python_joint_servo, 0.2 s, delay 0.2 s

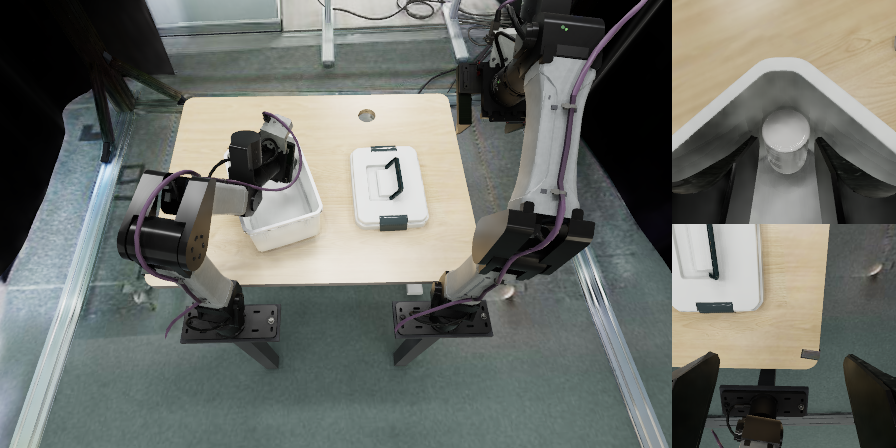R joints -11 86 110 -86 -6 -10, 281 -275 307, 47 1 -88, 0 -100 -1, 87. L joints -11 90 30 36 14 8, 388 117 81, 83 -40 -38, -45 -89 -4, 39. Camera -199 8 838, 47 -1 -88, -2 -100 0
right.servo_j([-0.197, 1.506, 1.914, -1.502, -0.101, -0.172])
right.gripper.move(0.087)
left.servo_j([-0.196, 1.562, 0.532, 0.626, 0.236, 0.141])
left.gripper.move(0.039)

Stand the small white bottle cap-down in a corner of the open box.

left.servo_j([-0.194, 1.537, 0.520, 0.618, 0.233, 0.138])
left.gripper.move(0.040)
